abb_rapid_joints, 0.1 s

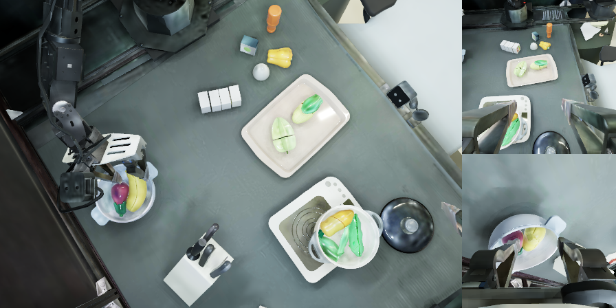R joints -55 7 31 41 40 -46, 266 -168 65, 0 52 -86, -79 53 31, 54. L joints -45 -31 31 -142 -59 127, -127 174 282, 0 -75 -66, -100 3 -4, 55. Camera 161 26 758, -12 -17 -98, -82 57 0
T_ROB_R: MoveAbsJ [-55.4,7.4,30.6,41.2,40.1,-45.7], vmax, fine, tool0;
T_ROB_R: g_MoveTo 53.9;
T_ROB_L: MoveAbsJ [-44.8,-31.0,31.1,-141.7,-59.2,127.2], vmax, fine, tool0;
T_ROB_L: g_MoveTo 54.7;

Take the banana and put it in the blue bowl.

T_ROB_R: MoveAbsJ [-57.6,0.0,29.0,35.8,47.0,-39.6], vmax, fine, tool0;
T_ROB_R: g_MoveTo 54.7;
